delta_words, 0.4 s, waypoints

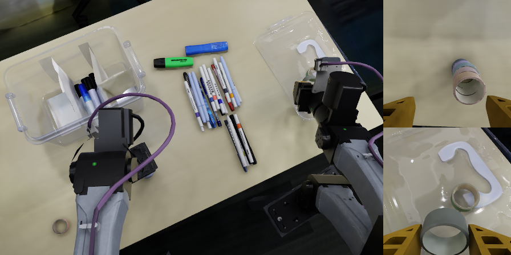R 299 767 300, 4 67 74, 100 -3 -3, 36. L -137 704 86, -8 99 15, 88 0 47, 59. Camera 830, 0 97 24, 100 0 0

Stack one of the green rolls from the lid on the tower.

R left 86 up 38 near 58 tipnear 14 ccw 4 close 36 L left 102 down 17 near 68 cw 4 tipleft 1 close 5
